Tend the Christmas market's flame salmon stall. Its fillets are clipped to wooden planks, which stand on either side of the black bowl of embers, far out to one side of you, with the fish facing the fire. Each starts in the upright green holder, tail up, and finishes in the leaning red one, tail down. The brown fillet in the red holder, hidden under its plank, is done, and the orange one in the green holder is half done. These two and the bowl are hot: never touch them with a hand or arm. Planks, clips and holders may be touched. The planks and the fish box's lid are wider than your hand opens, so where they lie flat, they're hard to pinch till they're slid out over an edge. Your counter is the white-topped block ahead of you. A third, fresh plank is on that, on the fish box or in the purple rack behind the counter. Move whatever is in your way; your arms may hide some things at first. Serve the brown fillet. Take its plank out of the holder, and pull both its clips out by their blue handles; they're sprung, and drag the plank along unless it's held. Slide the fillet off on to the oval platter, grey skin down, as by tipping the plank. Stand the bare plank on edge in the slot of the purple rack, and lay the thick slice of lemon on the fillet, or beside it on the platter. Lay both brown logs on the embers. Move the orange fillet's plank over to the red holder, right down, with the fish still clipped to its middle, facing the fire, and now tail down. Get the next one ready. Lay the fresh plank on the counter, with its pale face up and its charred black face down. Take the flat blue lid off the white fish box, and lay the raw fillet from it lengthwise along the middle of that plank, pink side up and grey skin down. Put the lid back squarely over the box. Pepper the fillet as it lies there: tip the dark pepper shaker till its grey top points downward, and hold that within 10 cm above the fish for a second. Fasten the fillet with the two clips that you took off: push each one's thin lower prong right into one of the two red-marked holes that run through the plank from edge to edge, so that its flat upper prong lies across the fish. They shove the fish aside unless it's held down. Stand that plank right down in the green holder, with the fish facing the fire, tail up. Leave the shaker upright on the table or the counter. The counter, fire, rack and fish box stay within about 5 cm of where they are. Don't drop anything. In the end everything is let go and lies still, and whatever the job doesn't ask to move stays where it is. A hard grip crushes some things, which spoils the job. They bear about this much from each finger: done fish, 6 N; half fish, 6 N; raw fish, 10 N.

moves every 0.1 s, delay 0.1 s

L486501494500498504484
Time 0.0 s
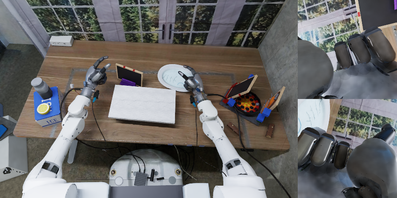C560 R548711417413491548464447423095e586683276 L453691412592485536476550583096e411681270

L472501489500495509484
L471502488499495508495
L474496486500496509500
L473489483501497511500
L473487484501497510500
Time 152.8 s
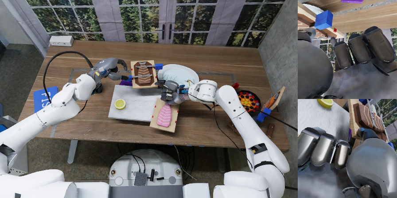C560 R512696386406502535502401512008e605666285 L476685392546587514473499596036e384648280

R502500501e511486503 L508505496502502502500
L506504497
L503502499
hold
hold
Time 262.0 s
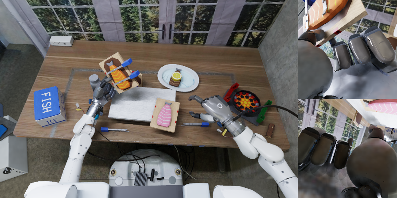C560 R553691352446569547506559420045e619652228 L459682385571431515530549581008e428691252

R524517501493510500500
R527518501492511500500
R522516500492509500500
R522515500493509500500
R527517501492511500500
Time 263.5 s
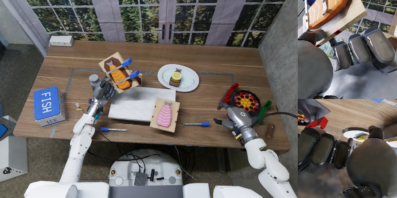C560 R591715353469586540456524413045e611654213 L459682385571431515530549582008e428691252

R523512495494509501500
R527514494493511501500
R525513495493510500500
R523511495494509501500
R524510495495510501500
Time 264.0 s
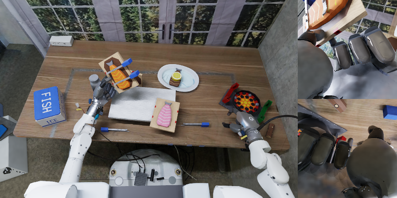C560 R604722350474591533440512421045e610655211 L459682385571431515530549582008e428691252

R526511494494510501500
R513505497497505501500
R511502498498504500500
R513505496497505501500
R512505496498505501500
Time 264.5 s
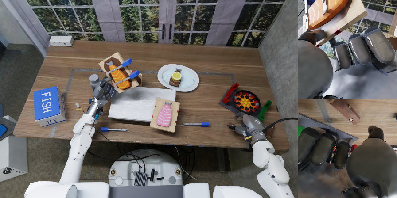C560 R613727347477593530430505429045e609656211 L459682385571431515530549582008e428691252

R511503498498504500500
R509503498498503500500
R507502499499502500500
R507502498499502500500
R508502498498503500500
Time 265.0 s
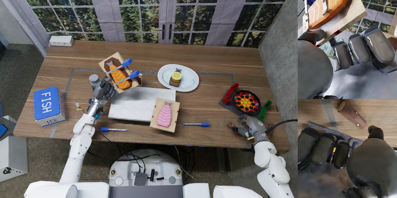C560 R618729345478593528426503433045e608656211 L459682385571431515530549582008e428691252

R507502498498503501500
R504500500
R502499501
R502499501
hold
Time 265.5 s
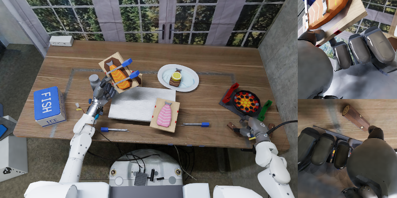C560 R620730345478594527424501435045e608657211 L459682385571431515530549582008e428691252

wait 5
R500509501
R500517501
R498514500
R498512501
R498512502
R498514501
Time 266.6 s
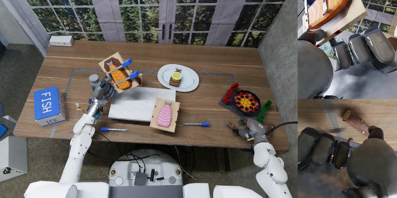C560 R621735345478594527424501435045e608659213 L459682385571431515530549582008e428691252

R498509501
R499507501
R499506501
R498508500
R498508501
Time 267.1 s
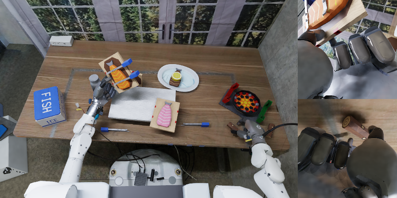C560 R620739345478594527424501435045e607660215 L459682385571431515530549582008e428691252

R498509501
R499507501
R499503500
hold
hold
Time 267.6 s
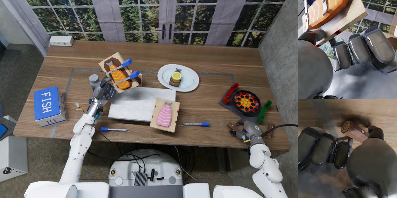C560 R620742346478594527424500435046e607661215 L459682385571431515530549582008e428691252

hold
R499500500500499499460
R499500500500499499460
R499501500500500500480
R499501500500500500480
R499501500500500500480
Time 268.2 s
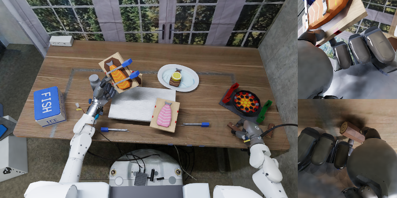C560 R620742346478594527424501435023e607661215 L459682385571431515530549582008e428691252

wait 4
R501481501
R501461502
R508452512500501500490
R513456520499501501490
R518461529499503500490
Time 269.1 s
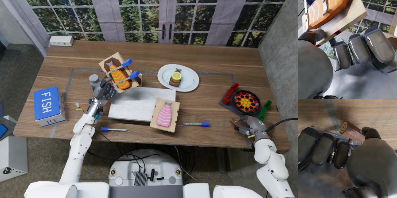C560 R621730348477594525424498435023e609658216 L459682385571431515530549582008e428691252

R521462535499505499490
R520470536500506498490
R521478535501507498490
R517487529501507498490
R517492529501507499490
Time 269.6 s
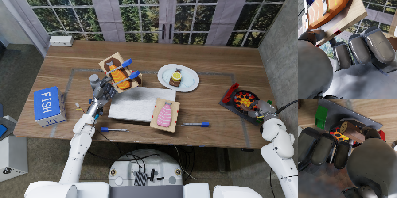C560 R631717362481595525417499444023e615658229 L459682385571431515530549582008e428691252

R519495531502507499490
R521496532502508498490
R520498532503507499490
R517499530503505501490
R513500521502504501490
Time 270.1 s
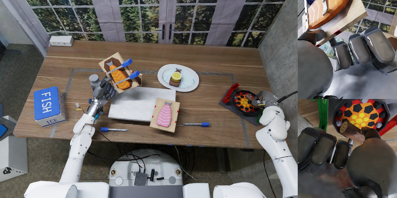C560 R640717376486595530411501455023e616661244 L459682385571431515530549582008e428691252

R509505515502503500490
R507510511
R505511507
R503509504
R501508502
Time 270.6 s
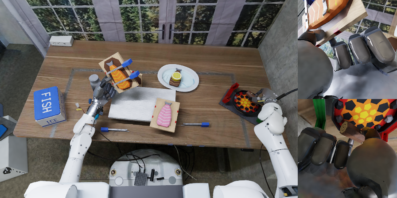C560 R644720382487594532409501458023e615664250 L459682385571431515530549582008e428691252

R500509500
R501508500
R501507501
R501506501
R501506501
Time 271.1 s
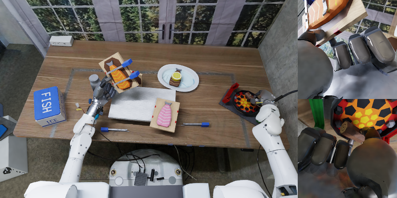C560 R644725383487594532409501458023e614665251 L459682385571431515530549582008e428691252

R501504500
R501501500
hold
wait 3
R501499500500501500528
R501499500500501500528
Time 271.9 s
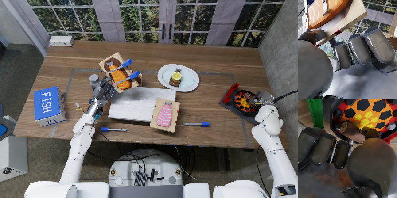C560 R644726382487594532409501459024e614666251 L459682385571431515530549582008e428691252

R500499501501500500521
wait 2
R501501499
hold
R500484498
R501466498
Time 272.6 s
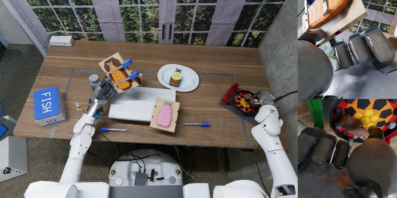C560 R644725382487594532409501459046e614666251 L459682385571431515530549582008e428691252

R504461498502500500500
R507467496504501500500
R514485487506504500500
R520494483508506501500
R525504477509508502500
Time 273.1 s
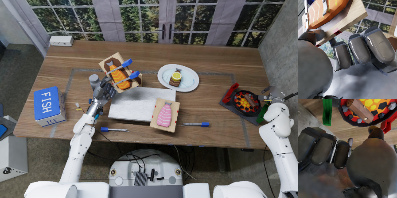C560 R648712380488591539407504462046e615664245 L459682385571431515530549582008e428691252

R529505477511509502500
R524507480508507502500
R525506479507509502500
R527503478509511502500
R524504480508509502500
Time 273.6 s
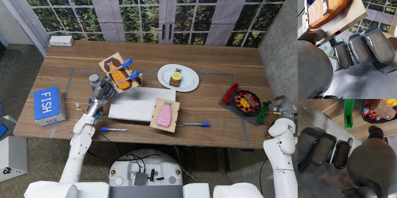C560 R661713370492583555403506477046e607671236 L459682385571431515530549582008e428691252

R523504478507512502500
R525502475508516503500
R514502485505510503500
R508501487504510502500
R509502482505516502500
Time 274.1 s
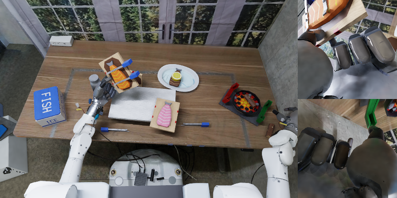C560 R672716359502577564400503498046e599677232 L459682385571431515530549582008e428691252

R502510478504519503500
R495512482504518502500
R487515485503517502500
R484516487502515502500
R485512494502510502500
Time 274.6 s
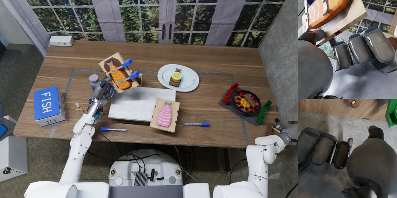C560 R673722347521574564405500531046e585685235 L459682385571431515530549582008e428691252

R488509497501508501500
R491508496500507500500
R490507498501505501500
R492507498501504501500
R493505498500504500500
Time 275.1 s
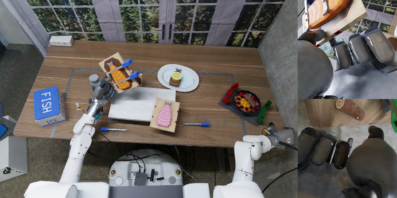C560 R668727343528574561410498544046e576690239 L459682385571431515530549582008e428691252

R494504499500503500500
R494504500501503500500
R495505499501503500500
R494505500500503501500
R496502501
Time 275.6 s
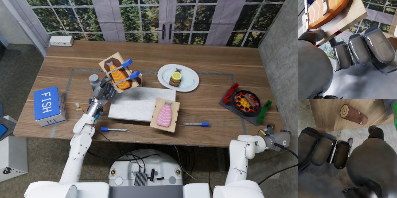C560 R666730341532574559413498550046e571691241 L459682385571431515530549582008e428691252

R498499503
R499499502
R499499502
R499499502
hold
hold
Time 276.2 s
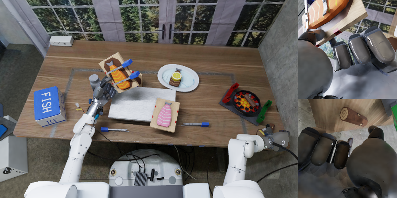C560 R665730341532574559414498550046e571691242 L459682385571431515530549582008e428691252

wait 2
R502509502
R504516504
R505520503
R504512501
R503509500
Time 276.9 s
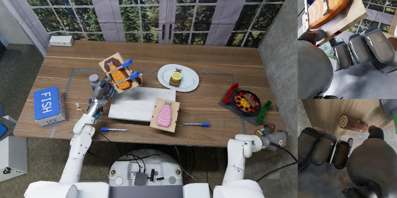C560 R666735343532574559413498550046e570691244 L459682385571431515530549582008e428691252

R503508501
R502510500
R502509500
R502509500
R502508500
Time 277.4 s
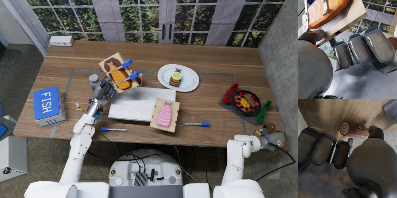C560 R667739344532574559413498550046e570691246 L459682385571431515530549582008e428691252

R502508500
R502506499
R501503498
R501501498
R501501499
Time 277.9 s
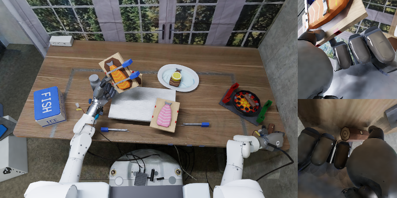C560 R667742344532574559414498550046e570692247 L459682385571431515530549582008e428691252

R502500499
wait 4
R500500500500501500460
R500500500500501500460
R500500500500500500480
R500501499500500500480
R500501499500500500480
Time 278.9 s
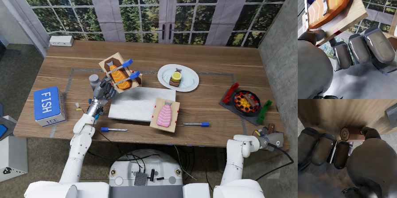C560 R668742344533574559414498551023e571691247 L459682385571431515530549582008e428691252

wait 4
R501478499500499499490
R501456499500497499490
R504447504499490497490
R504453506498484496490
R500464507497482497490
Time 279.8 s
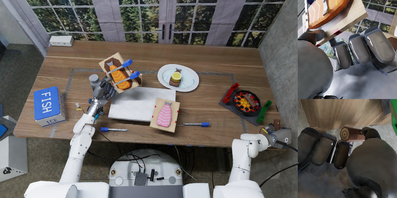C560 R668727344528574561410499543023e576689241 L459682385571431515530549582008e428691252

R495470510497482499490
R489474517497482499490
R485476521497482499490
R480483525496482500490
R478487526496483500490
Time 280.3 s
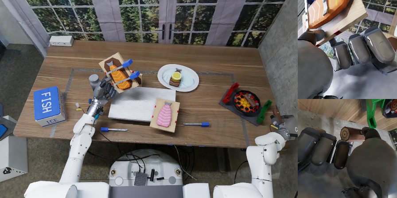C560 R663714353508577563401501512023e592681230 L459682385571431515530549582008e428691252

R483492520498488500490
R482495519498489501490
R477498523497487501490
R479497523497487500490
R477501523497487500490
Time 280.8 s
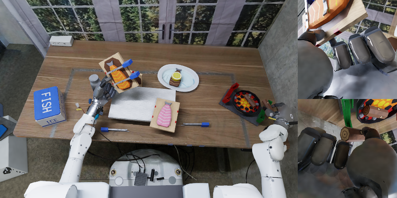C560 R652711364493580559401500488023e601675230 L459682385571431515530549582008e428691252

R476503524496487500490
R476503523497488500490
R476505524497488500490
R477509522497488500490
R484507516498492500490
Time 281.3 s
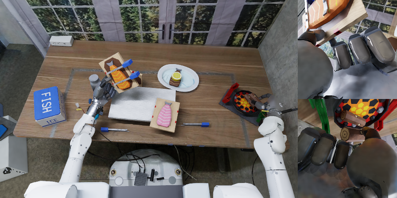C560 R641713375481583552406499467023e607671235 L459682385571431515530549582008e428691252

R490511510498495500490
R491515508499496500490
R492514506499497500490
R496512504e502499504
R499509503
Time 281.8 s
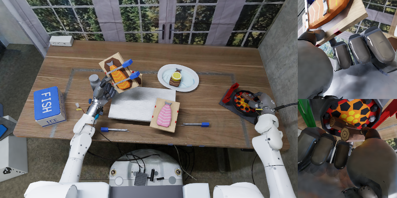C560 R636719379477584548409498460023e608671239 L459682385571431515530549582008e428691252

R499509501
R499508501
R498507501
R499507501
R499508502
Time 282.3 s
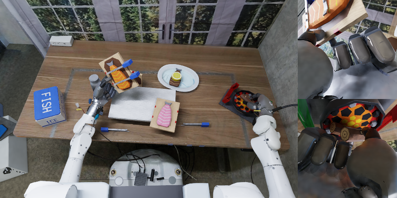C560 R636723379477585548409498459023e608671239 L459682385571431515530549582008e428691252

R499505502
R498502501
R499499501
R499499501
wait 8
R500500501500500500516
R500500500500500500516
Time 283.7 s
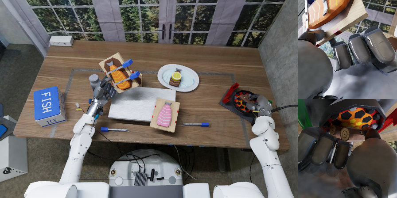C560 R636724379477584548409498459023e608671240 L459682385571431515530549582008e428691252

R500500500500500500513
hold
hold
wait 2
R501484498
R501468497
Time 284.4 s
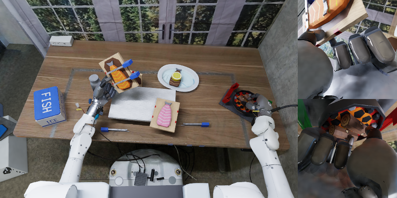C560 R636724379477585548409498459033e608671240 L459682385571431515530549582008e428691252

R498461498501498500500
R494465498501497501500
R484475496500495503500
R475479496500492504500
R469485496500490505500
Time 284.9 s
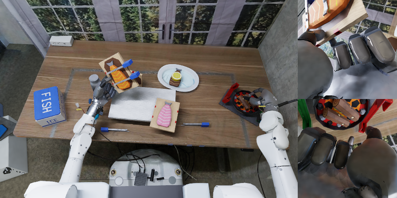C560 R631709378471583547411495454033e611667236 L459682385571431515530549582008e428691252

R468489497501490506500
R470492497500491506500
R470493496500490506500
R468491497500489506500
R467491497500490506500
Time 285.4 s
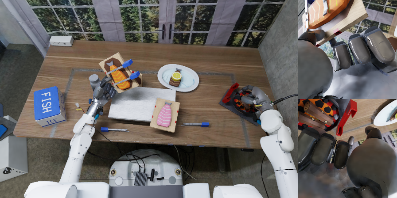C560 R614703376454579540423487438033e612665234 L459682385571431515530549582008e428691252

R466490498500490506500
R465490497500490507500
R466490498500490507500
R466489499500490507500
R466489499500490507500
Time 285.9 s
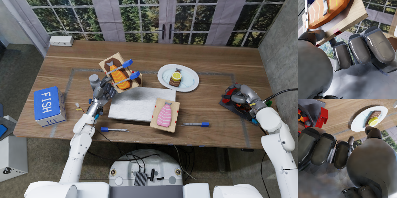C560 R596699375438573530437478426033e612665234 L459682385571431515530549582008e428691252

R465490499499490507500
R479494500499494504500
R479494500499494504500
R471492499499493507500
R464490499499491508500
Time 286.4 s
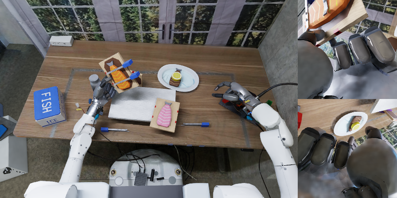C560 R582695374428566520451471418033e613665237 L459682385571431515530549582008e428691252

R464490499499492508500
R464490500499493507500
R463490500498494507500
R462489500498496507500
R463489500498497507500
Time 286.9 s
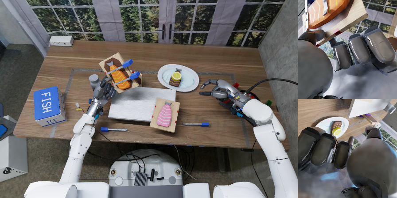C560 R565690373418556509465463414033e612667242 L459682385571431515530549582008e428691252

R462489499499497507500
R462489500499499507500
R461490500499501507500
R461490499500502507500e493508505
R460490499500503506500e491509504
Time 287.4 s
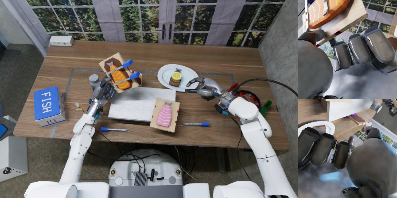C560 R547685373412546508470457415033e608671245 L459682385571431515530549582008e428691252

R461491498499503505500
R459490498500503506500
R459490499501504506500
R459491498501505506500
R459490498501505506500
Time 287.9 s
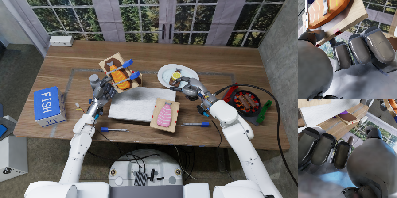C560 R529681373409538516466454418033e601678247 L459682385571431515530549582008e428691252

R458491497501505506500
R458491497501505506500
R460492497501504505500
R473494498501502504500
R478495498501502503500
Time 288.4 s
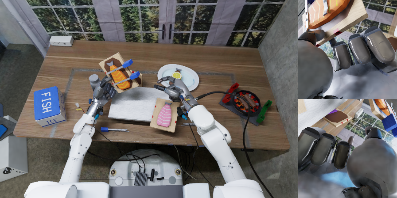C560 R512678372408530526462452421033e589686249 L459682385571431515530549582008e428691252

R481496499501503502500
R478496497500501503500
R482496498500501503500
R487497499
R489498499501501501500
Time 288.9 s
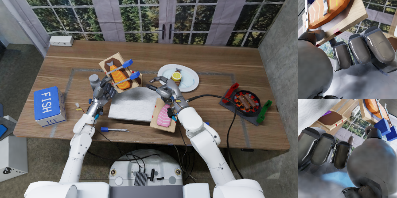C560 R504676372408526530461451422033e582689250 L459682385571431515530549582008e428691252

R490498500
R490498499500501501500
R491499500500501502500
R491498500
R494500499
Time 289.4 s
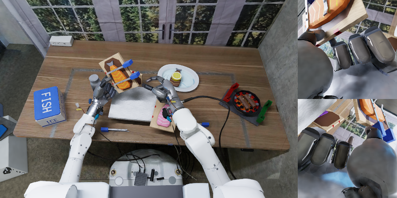C560 R499675372408524532460451422033e578690250 L459682385571431515530549582008e428691252

R498500500
hold
hold
R491505501502502501500
R484508501504503502500
R479513497502501502500
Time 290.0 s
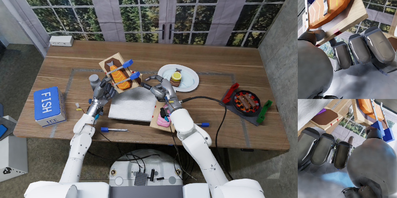C560 R497675373409522536458453422033e577690250 L459682385571431515530549582008e428691252

R487511497
R490506500
R491504503
R490503503
R492502503
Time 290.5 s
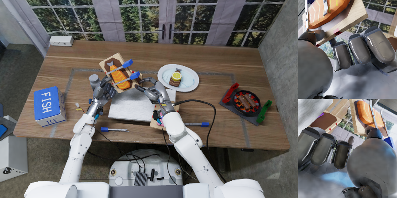C560 R491678373409520536458453422034e574691249 L459682385571431515530549582008e428691252

R492501503
R492501503
R492501503
R495501502
R498501501
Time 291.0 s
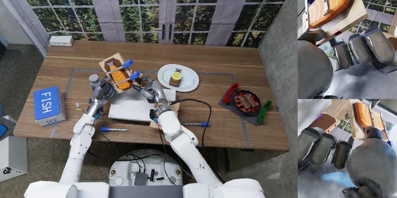C560 R488679374409520536459453422034e572692251 L459682385571431515530549582008e428691252

hold
hold
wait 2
R500500500501500500465
R500500500501500500465
R500502499500500500495
